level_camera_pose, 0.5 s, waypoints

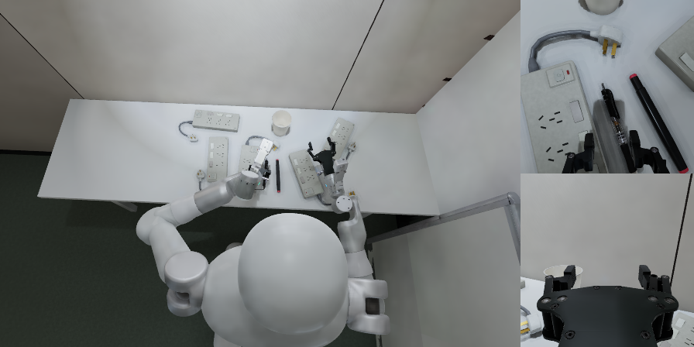R 254 962 485, -26 -9 96, 96 -6 26, 71. L 24 1043 407, 22 81 55, 94 -1 -35, 37. Camera 1132, 2 94 35, 100 -2 0
R563740371474491596596494526071 L506761352522581555594499465037

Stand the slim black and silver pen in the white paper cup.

L508770344507571570600500491032
